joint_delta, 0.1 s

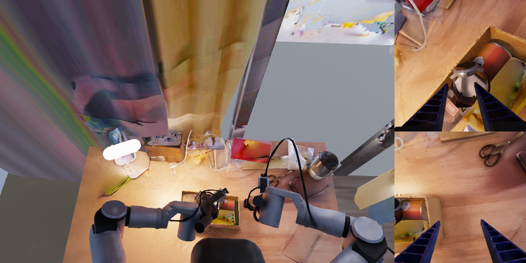R joints -64 -67 71 -122 -57 73 -10, 355 -210 132, 31 -3 -95, -7 -100 0, 69. L joints -63 38 -84 -106 22 56 40, 381 -27 70, 47 -38 -79, -77 -62 -17, 47. Camera 72 35 1328, 46 1 -89, 3 -100 0

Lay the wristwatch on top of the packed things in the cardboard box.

R500500500500500500500501 L504496497509495495500495
